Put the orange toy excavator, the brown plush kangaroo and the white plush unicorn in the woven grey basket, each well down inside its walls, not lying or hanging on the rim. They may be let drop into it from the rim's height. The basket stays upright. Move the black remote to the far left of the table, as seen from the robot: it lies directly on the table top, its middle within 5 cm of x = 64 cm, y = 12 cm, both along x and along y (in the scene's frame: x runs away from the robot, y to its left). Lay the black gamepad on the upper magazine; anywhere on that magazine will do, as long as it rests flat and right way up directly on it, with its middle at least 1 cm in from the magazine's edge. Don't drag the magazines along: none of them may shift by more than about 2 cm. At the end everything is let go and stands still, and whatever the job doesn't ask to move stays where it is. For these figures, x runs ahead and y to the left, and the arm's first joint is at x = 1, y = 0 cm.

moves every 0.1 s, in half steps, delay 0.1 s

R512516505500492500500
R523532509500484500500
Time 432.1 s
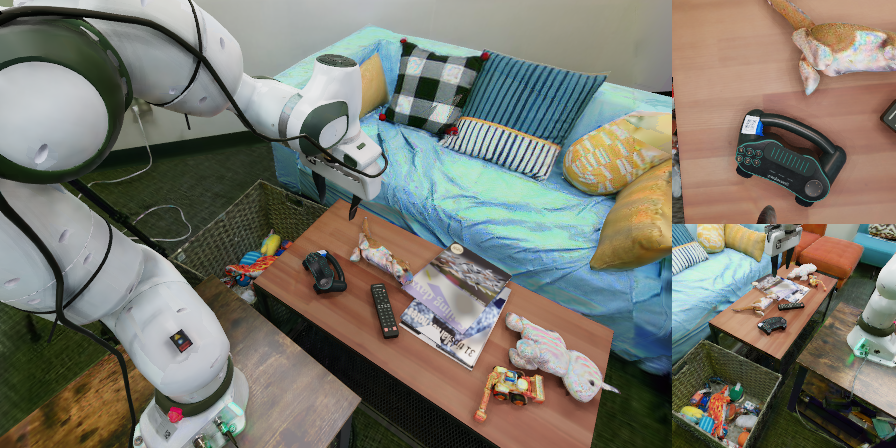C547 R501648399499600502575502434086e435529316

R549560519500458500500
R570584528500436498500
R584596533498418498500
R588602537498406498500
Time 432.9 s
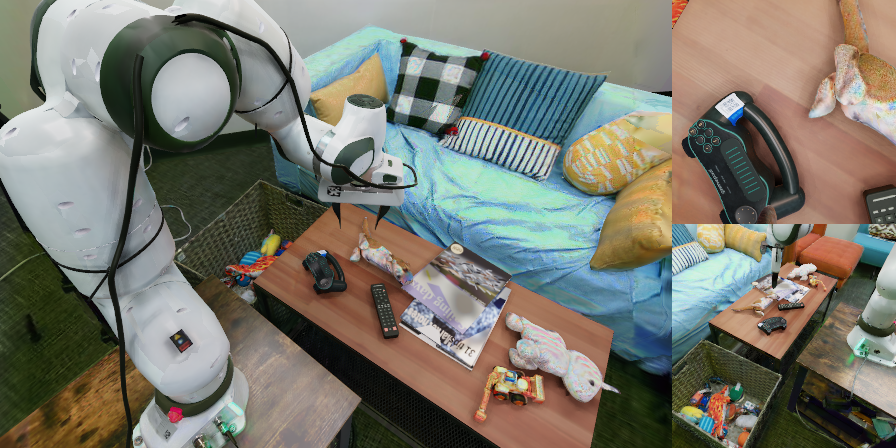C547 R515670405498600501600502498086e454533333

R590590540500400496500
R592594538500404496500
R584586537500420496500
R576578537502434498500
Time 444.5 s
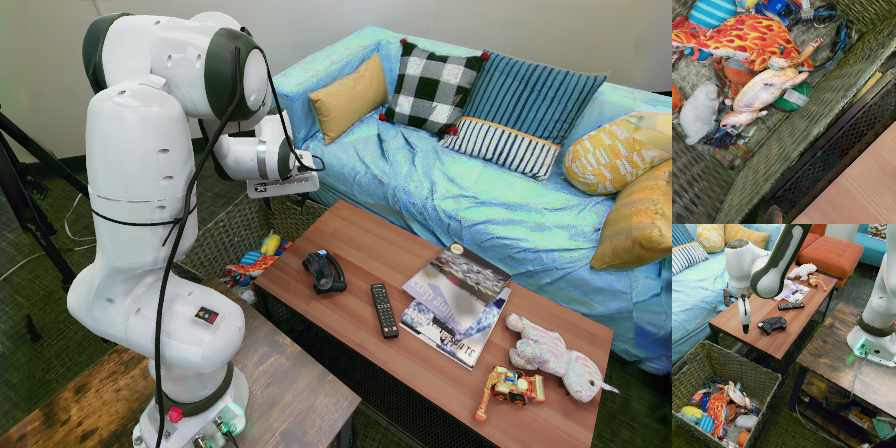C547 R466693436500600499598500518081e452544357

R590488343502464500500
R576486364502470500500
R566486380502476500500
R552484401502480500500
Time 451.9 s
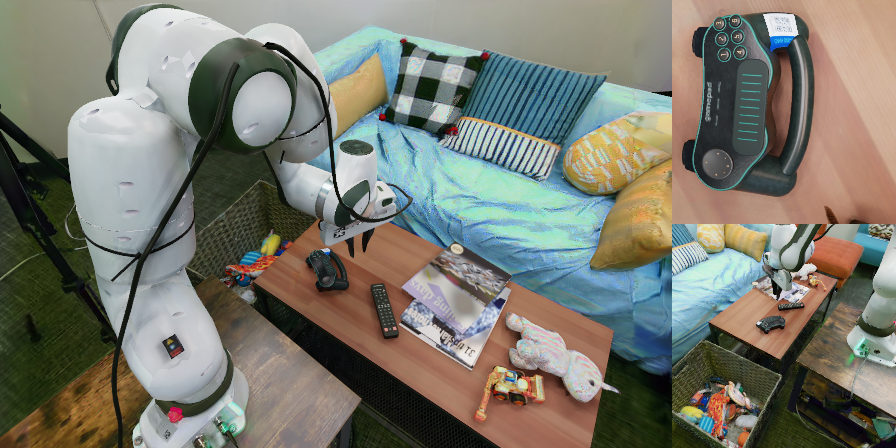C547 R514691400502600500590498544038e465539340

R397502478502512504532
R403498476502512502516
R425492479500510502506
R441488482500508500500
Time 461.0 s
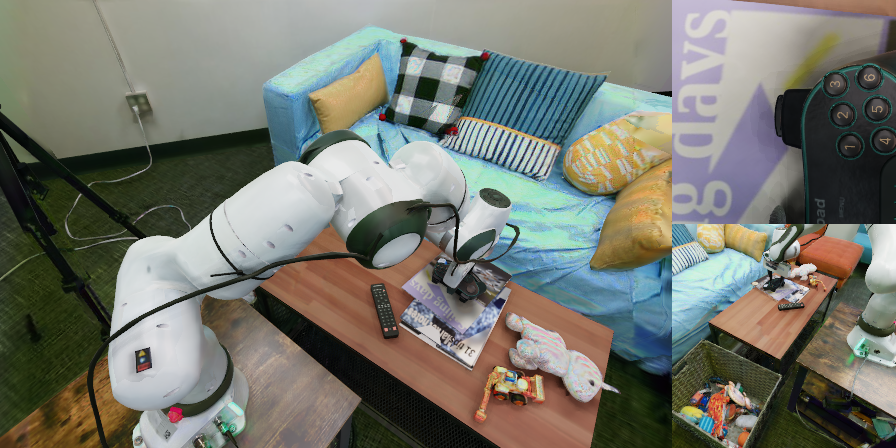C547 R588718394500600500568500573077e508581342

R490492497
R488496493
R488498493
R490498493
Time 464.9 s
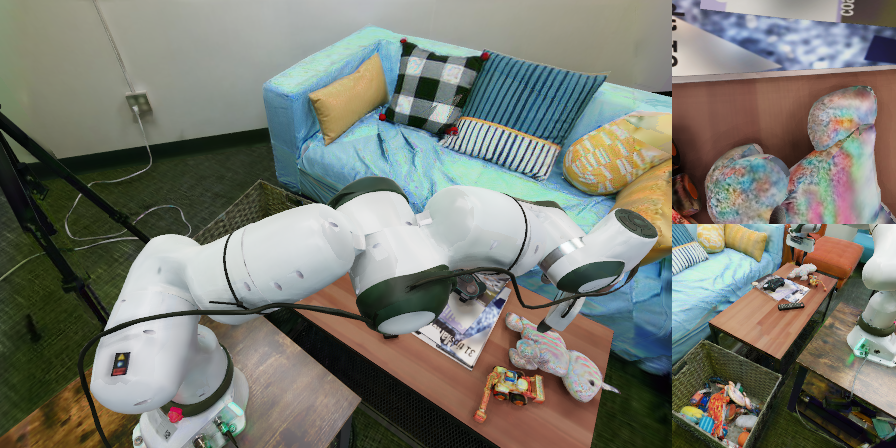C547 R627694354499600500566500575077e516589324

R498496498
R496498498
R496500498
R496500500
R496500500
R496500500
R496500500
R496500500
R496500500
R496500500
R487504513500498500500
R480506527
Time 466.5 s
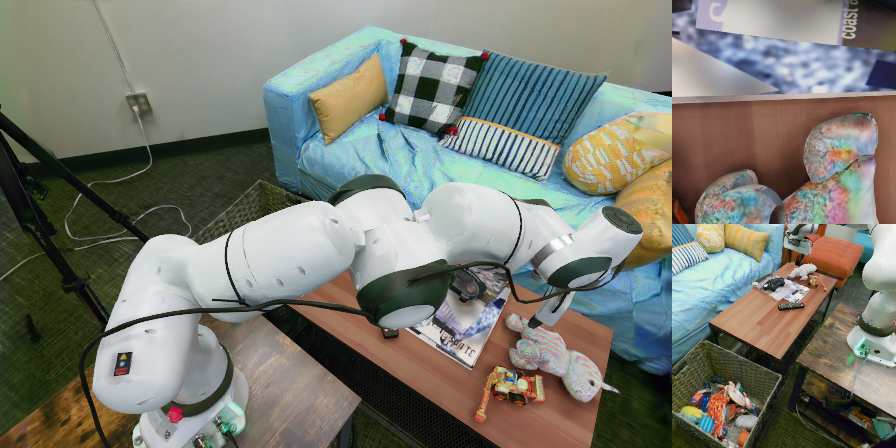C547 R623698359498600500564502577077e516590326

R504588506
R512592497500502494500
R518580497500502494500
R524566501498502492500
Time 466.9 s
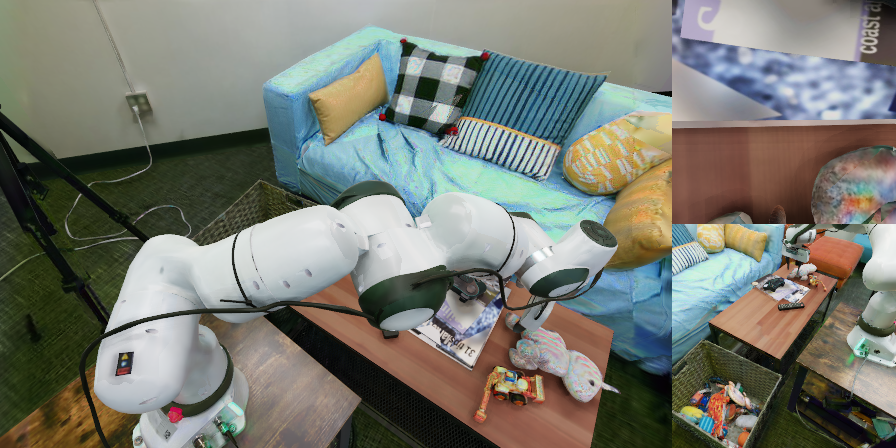C547 R620711361496600500563502577077e517594327

R528548504498502492500
R530538506498502492500
R528524506498502492500
R528516504498502492500
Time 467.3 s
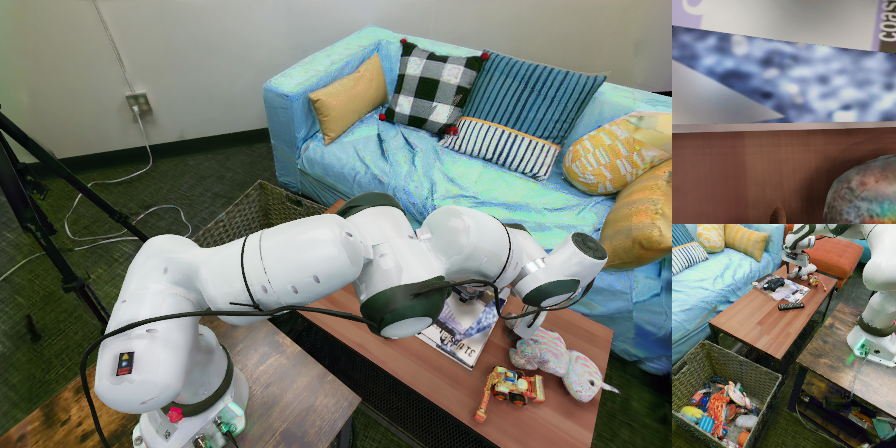C547 R620718361496600500564502577077e517600327

R526510502498502492500
R526506502498500492500
R524506501498500492500
R522506501498500492500
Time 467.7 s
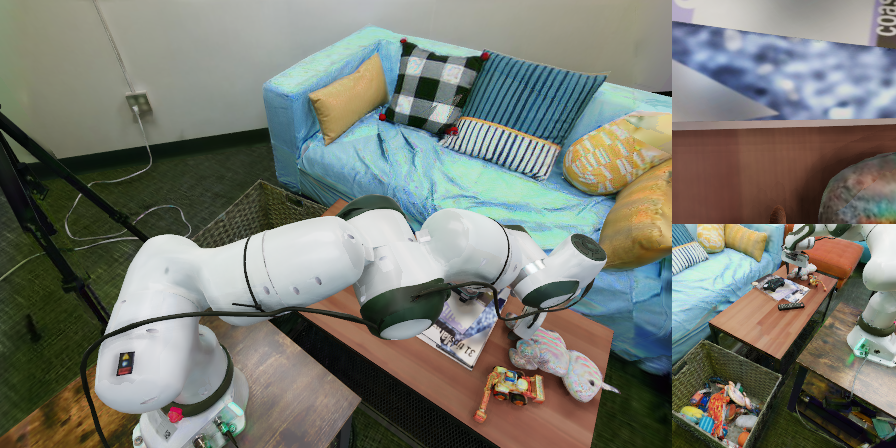C547 R620718361496600500564502577077e518601328

R518508501498500494500
R512508501
R508504500500502496460
R504502500500502498460
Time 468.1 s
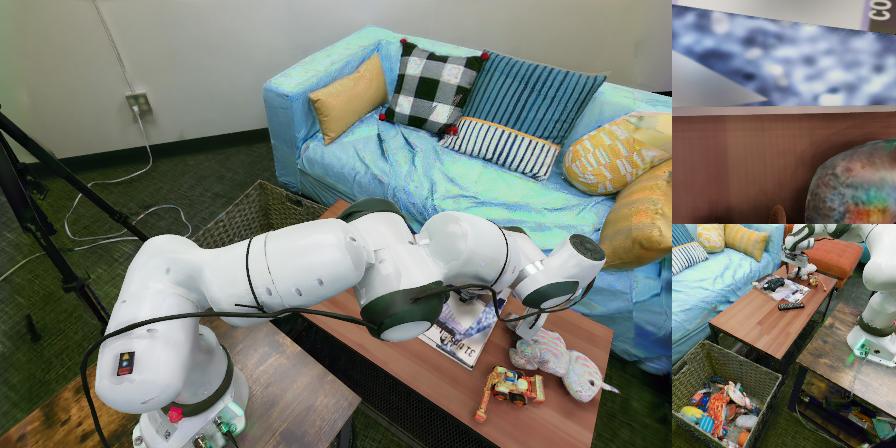C547 R623719361499600500563501578070e518603328

R500498500500502500460
R498496500500502500460
R498496500500502500460
R498496500500500500460
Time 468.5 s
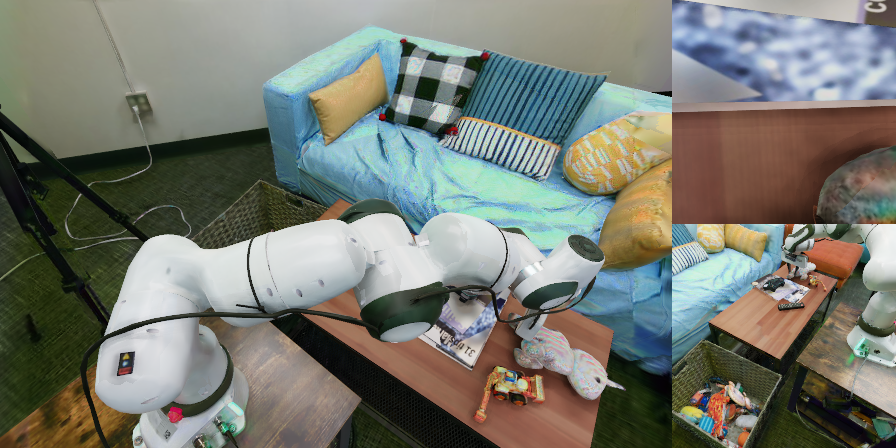C547 R623720361500600500564500577042e518604328

R498496502500500500460
R498496502
R498496502
R498496500
R498496500
R496496500
R496496500
R496498500
R496498500
R496498500
R496498500
R496498498
R496498498
hold
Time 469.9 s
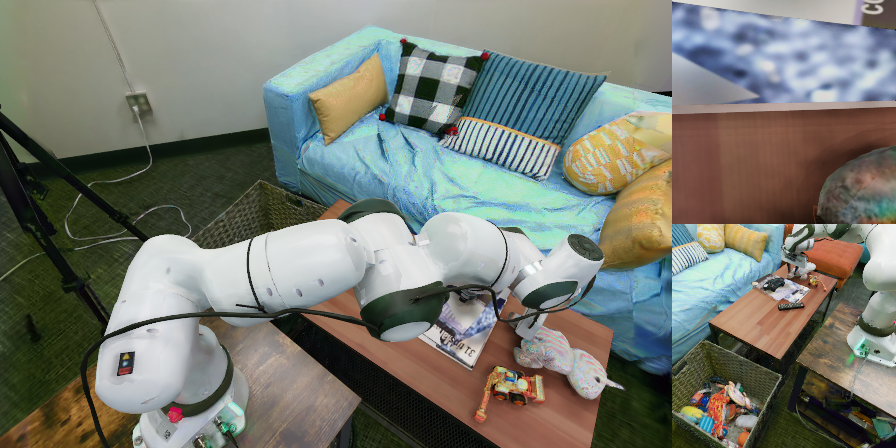C547 R623720361500600500564500577041e518603328

hold
hold
hold
hold
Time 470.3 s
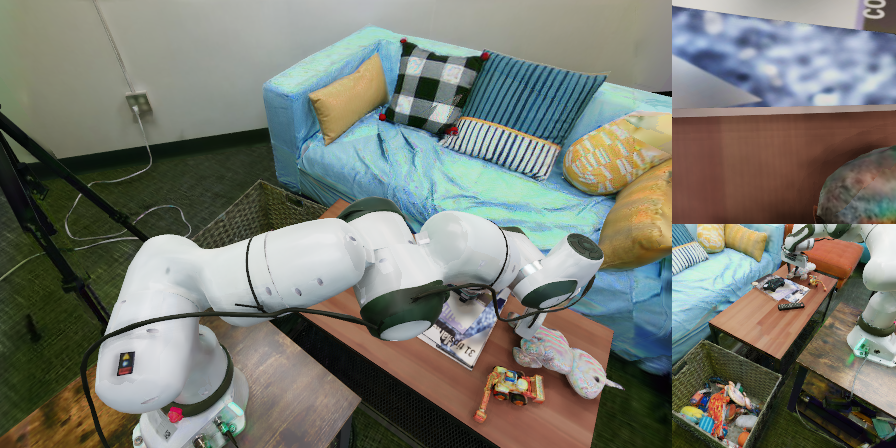C547 R623719361500600500564500577041e518602328

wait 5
R500480502
R500460502
R500418502
R496384500
R475362511
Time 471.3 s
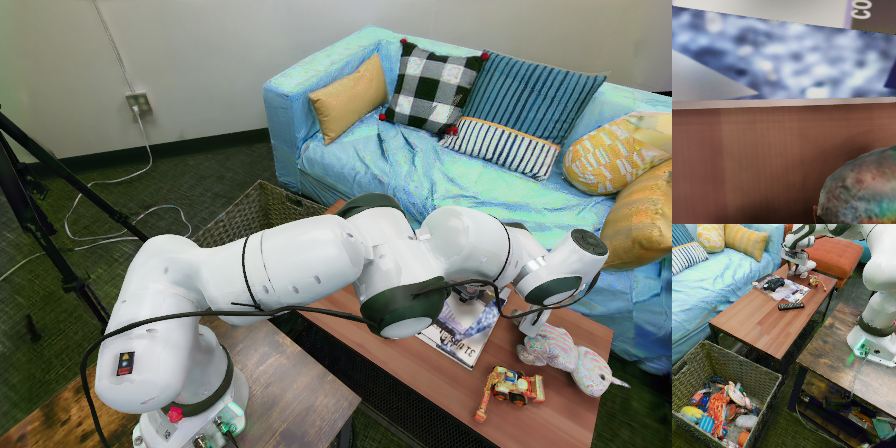C547 R625714362502600500564499577041e517598328

R451354517500504506490
R405378542500508508490
R368404564500514508490
R333444582500518508490
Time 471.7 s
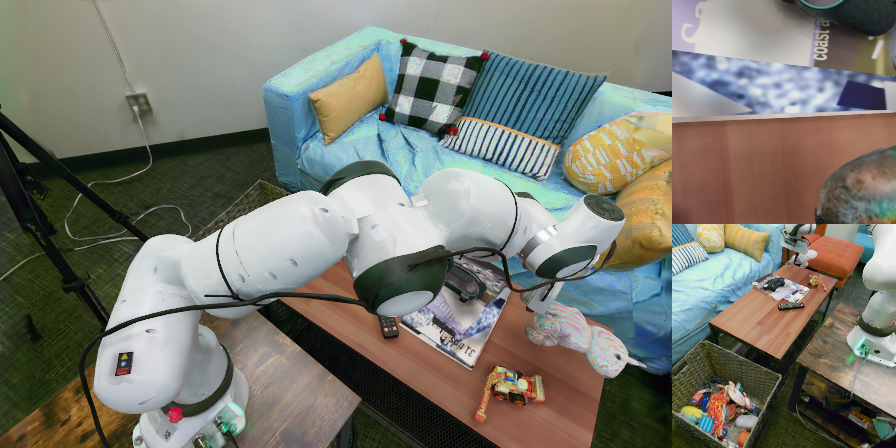C547 R621693366503600501565498576041e513583328

R316472593498522506490
R310490596498526504490
R312494597500530502490
R318492593500534502490
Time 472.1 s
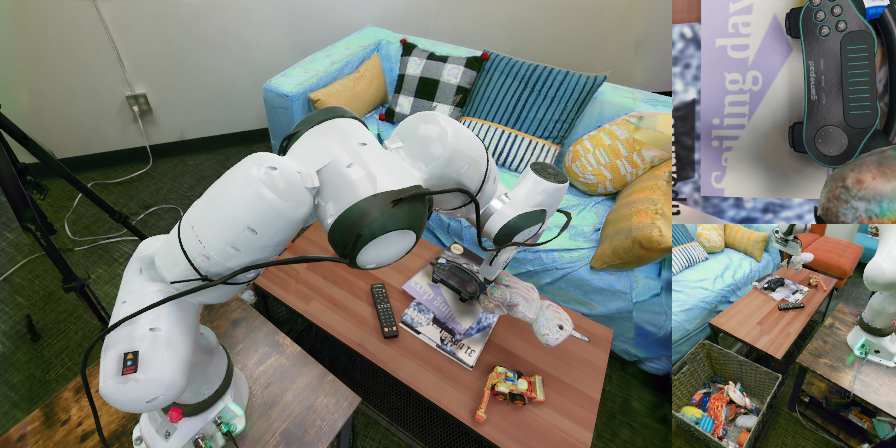C547 R596689382500600500573500569041e503566332

R324488589500536500490
R332486590500540500490
R336484594502540498490
R340484596502542498490
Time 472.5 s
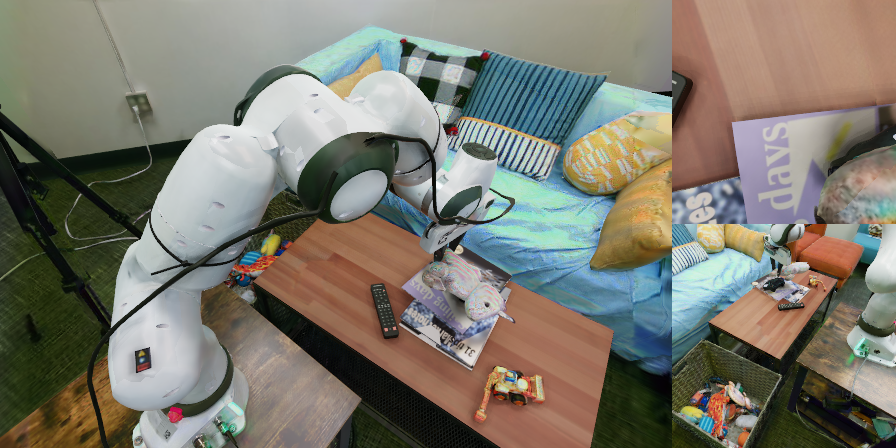C547 R569690398499600499583501555041e492556339

R344484597502544498490
R348484597500546498490
R352484599502546498490
R353486603502548498490
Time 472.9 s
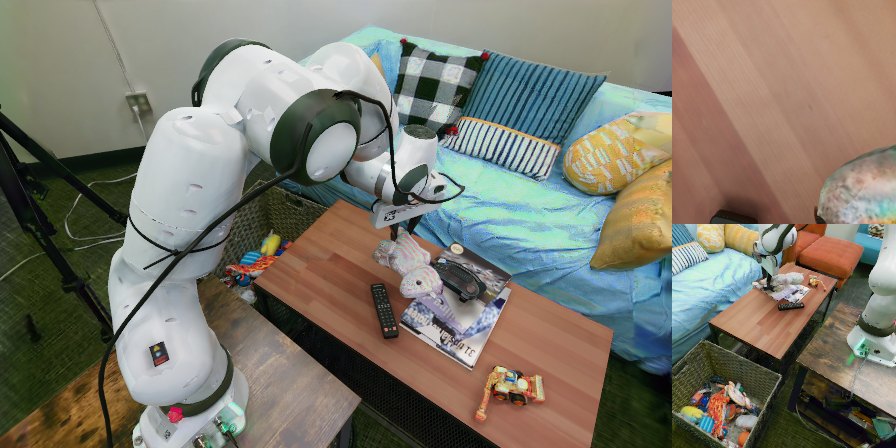C547 R542690414499600499593502537041e481550345

R355486605502548498490
R357488607502548498490
R359488610502548498490
R359490612500546498490
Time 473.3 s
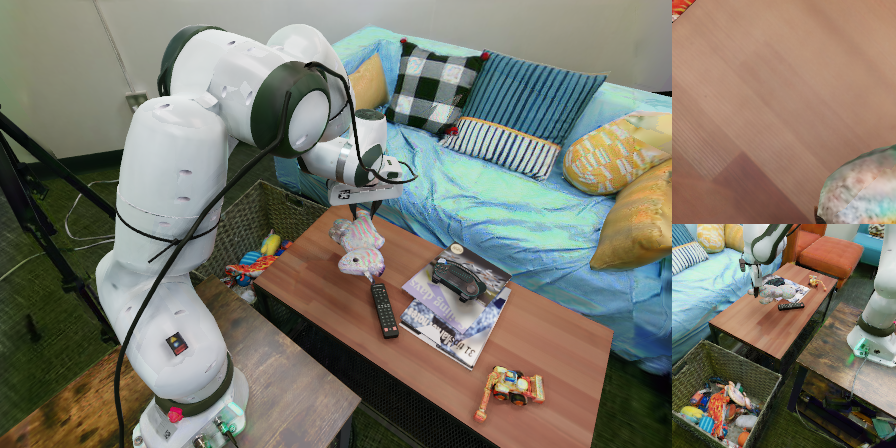C547 R516689429499600499599501515041e472548352

R359490614500546498490
R361490616500544498490
R362492620498544498490
R364496622496542498490
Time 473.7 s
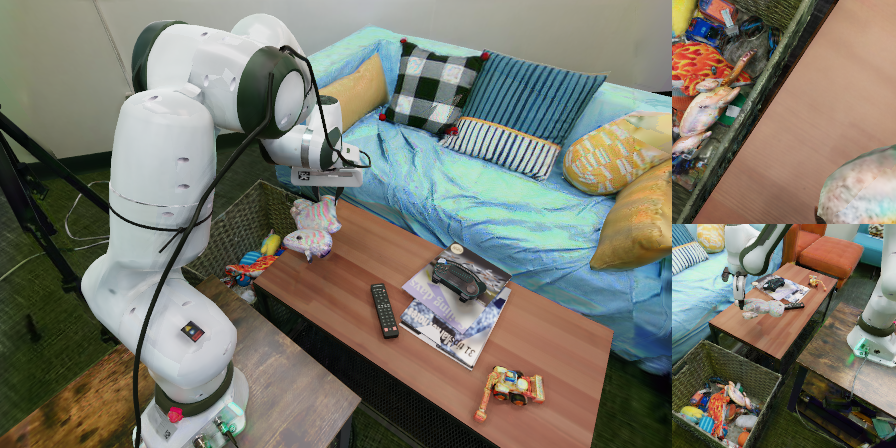C547 R491688445499600501600501493041e463548358

R364502626496540498490
R364512630496538498490
R364522632496538500490
R368548630494534500490
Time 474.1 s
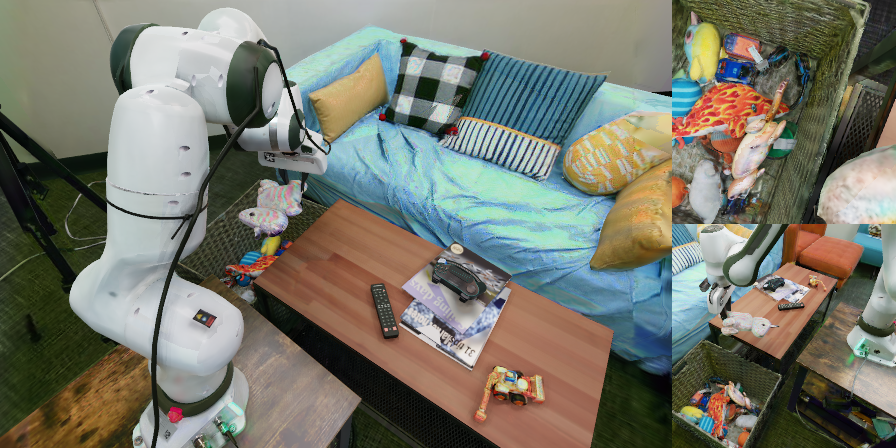C547 R466686460499600502596501473041e454551365

R372570630494532498490
R386610621494530498490
R399642614494528498490
R424676596494522498490
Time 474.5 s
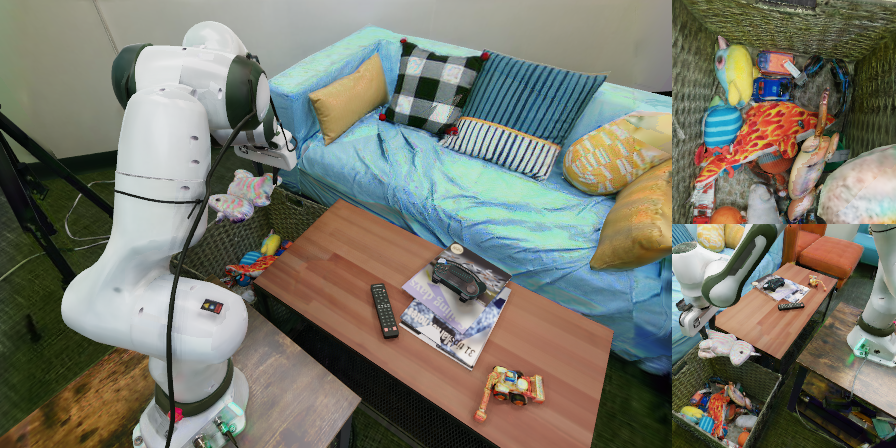C547 R444694474498600502591502458041e447562376

R445696583496518496490
R468700568496512496490
R482696563500506496490
R493676556
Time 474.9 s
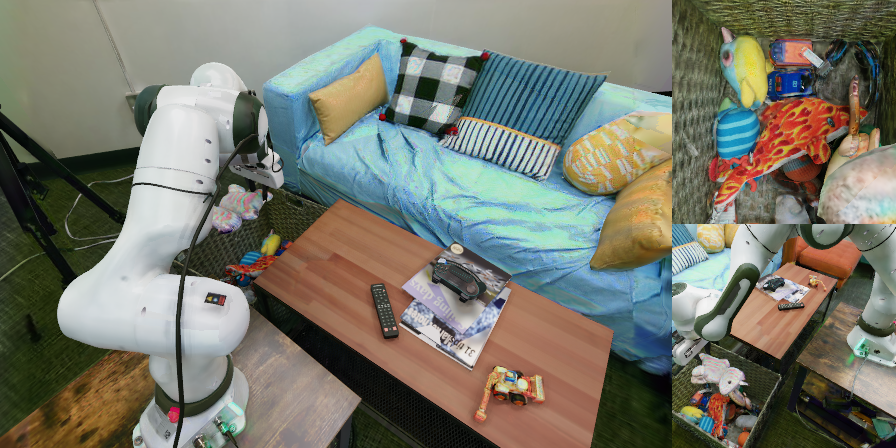C547 R434719480498600499587501451041e443582388

R499658548
R501632542
R502612538
R502586536
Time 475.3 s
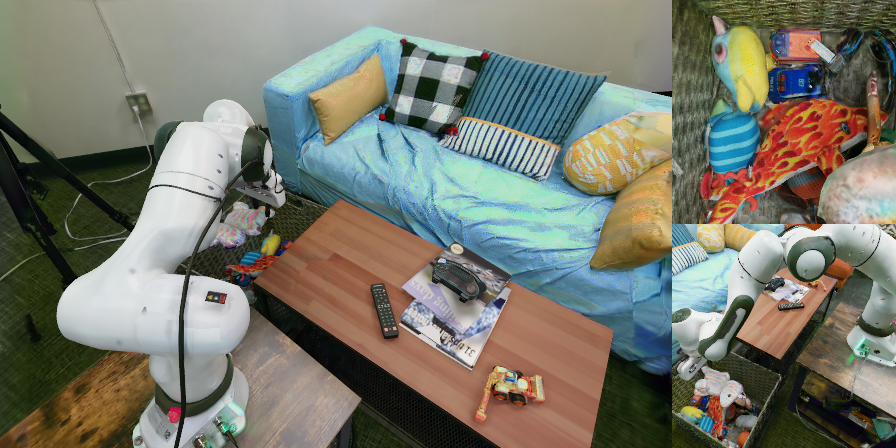C547 R433741483498600498586501450041e442601393

R502568534502500494490
R502546530
R501530524
R501520518
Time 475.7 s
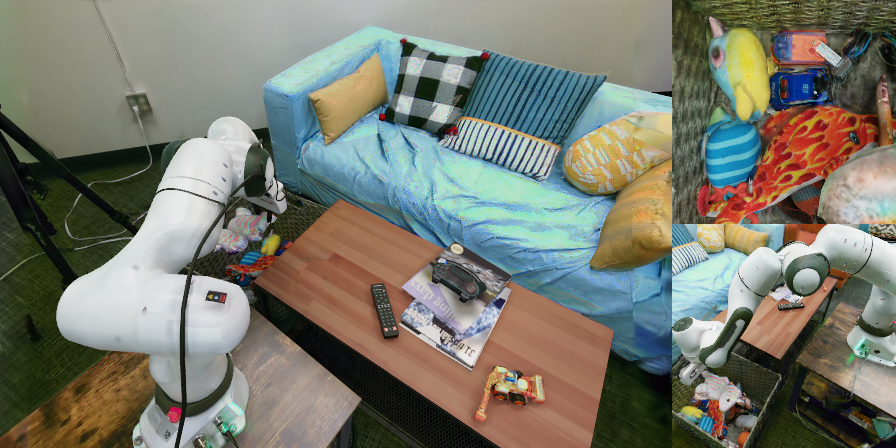C547 R433749485498600500586502449041e441611394

R501514514
R501514512
R501514510
R501512510
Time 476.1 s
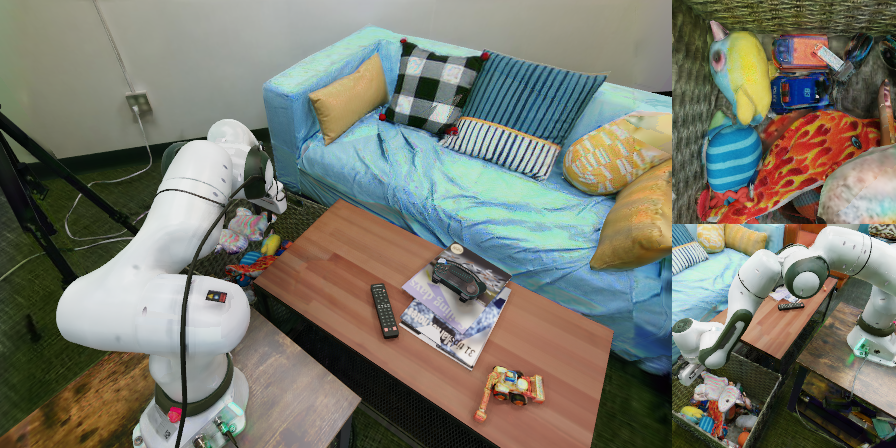C547 R433750485499600500586501450041e440613394

R501504514
R501494518
R503490516
R503490510
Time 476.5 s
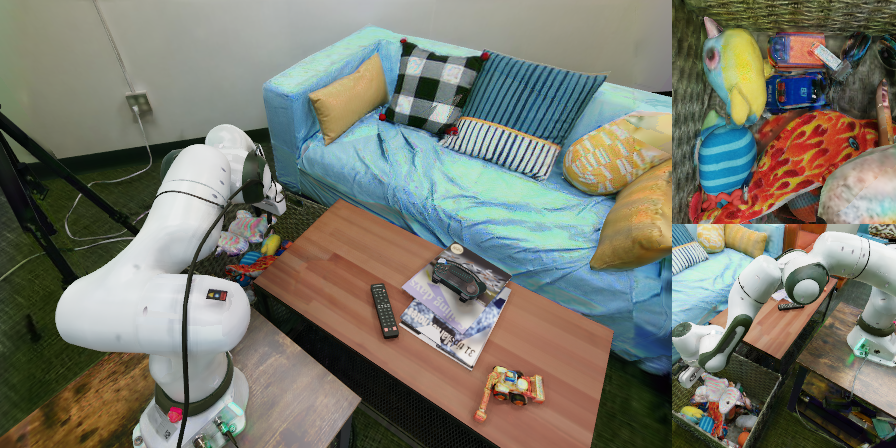C547 R433752486501600499587499450041e439616393

R502494504
hold
R498500494
R498502494
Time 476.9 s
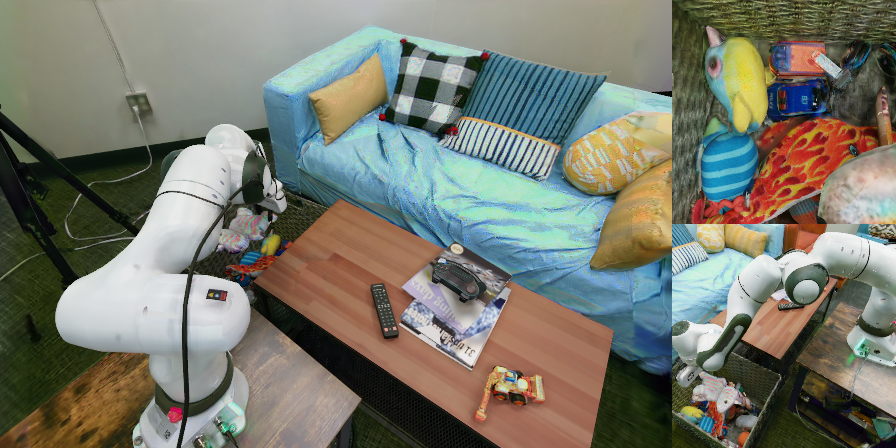C547 R433751488501600500586499450041e439616393

R498500494
R498500496
R498498496
R498498496
R498498496
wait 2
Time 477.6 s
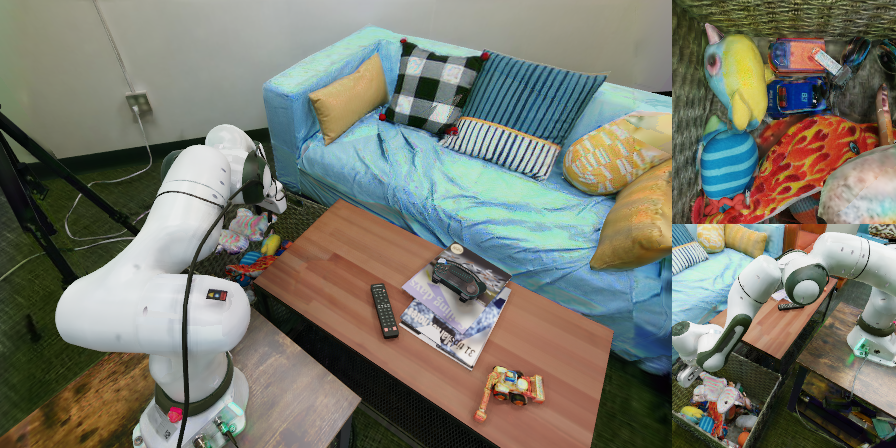C547 R433752487501600499586499449040e439616393

hold
R500496500
R500496500
R500496500502498502540
R500496502502498502540
R500496502502498502539
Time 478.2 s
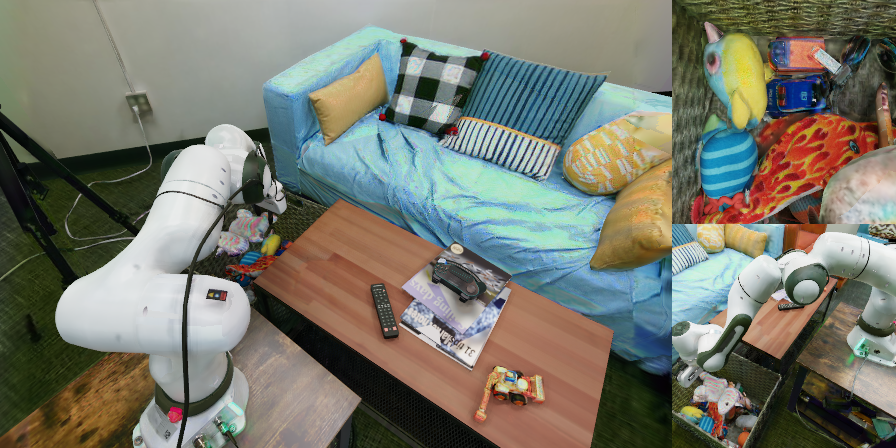C547 R433752487500600499586499449056e439616393

R498498500500498502519
hold
R496502500
hold
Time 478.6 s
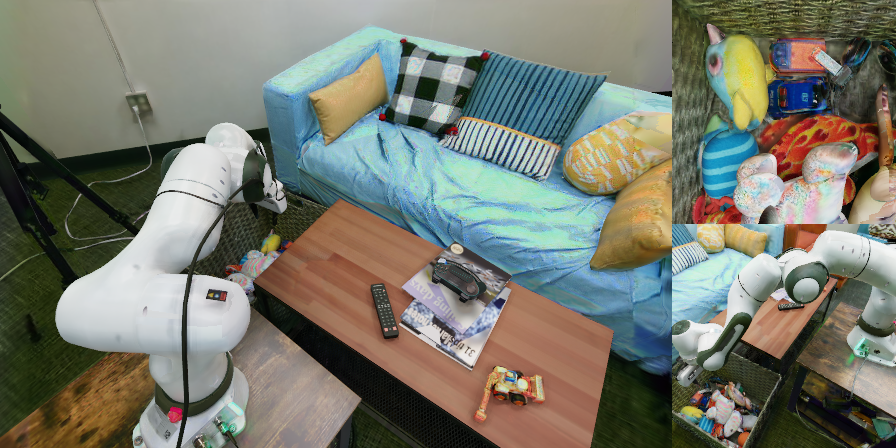C547 R433751487500600499586500450085e439615393

hold
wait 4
R500482500
R500462500
R502420498
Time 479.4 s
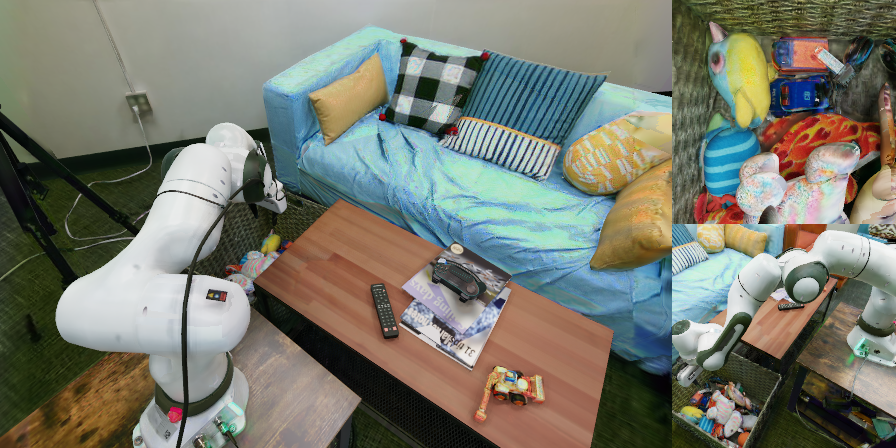C547 R433751487499600499587500450085e439614393

R504382494500498498500
R511340483500494498500
R516312469498490498500
R532300444496486500500
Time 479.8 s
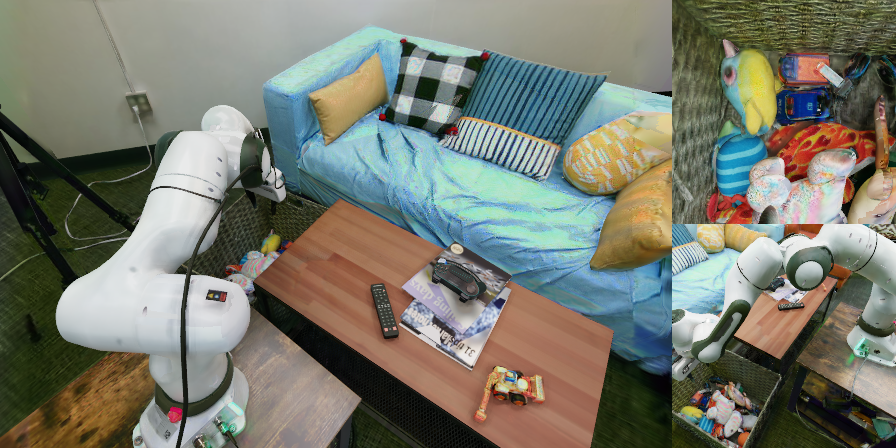C547 R433736490499600502587501452085e440602393

R543298420494482498500
R565314390492480498487
R580330369492478498487
R598362346494478498493
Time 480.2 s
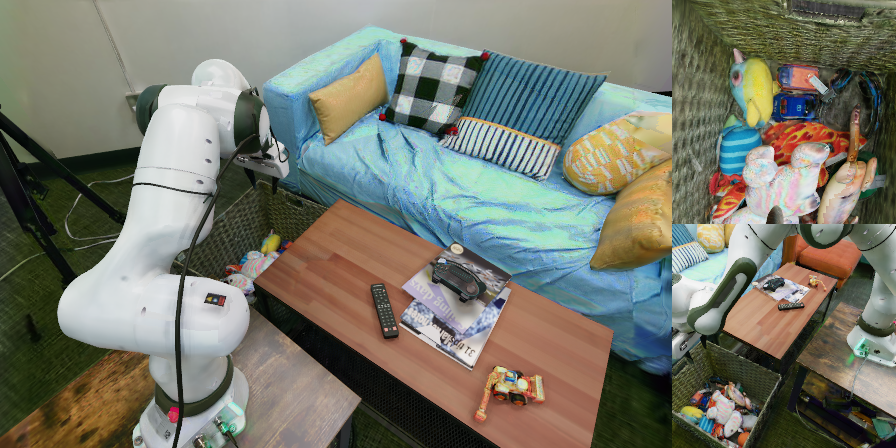C547 R439708485499600502591502459076e444577386

R609388332494476498500
R617422325496476498500
R619448325500474498500
R619472327502474498500
